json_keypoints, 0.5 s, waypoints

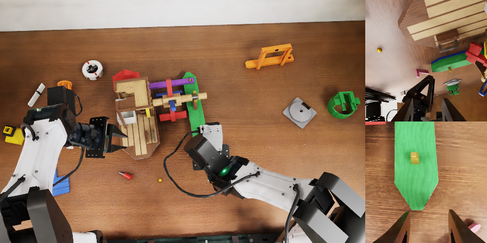R 282 -55 50, 59 4 -81, 7 -100 0, 32. L 278 178 140, 9 -64 -76, 97 -10 20, 26. Camera 19 32 914, 37 -2 -93, -4 -100 0
{"right": {"points": [211.3, -59.7, 147.1, 280.3, -29.1, 50.2, 284.0, -81.0, 50.5]}, "left": {"points": [267.7, 255.1, 231.5, 300.8, 175.8, 144.6, 256.1, 180.5, 135.5]}}

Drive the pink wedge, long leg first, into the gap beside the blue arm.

{"right": {"points": [249.2, -65.5, 185.7, 303.6, -39.0, 78.9, 289.3, -88.2, 71.9]}, "left": {"points": [267.9, 255.3, 231.5, 301.4, 176.0, 144.7, 255.8, 180.8, 135.4]}}
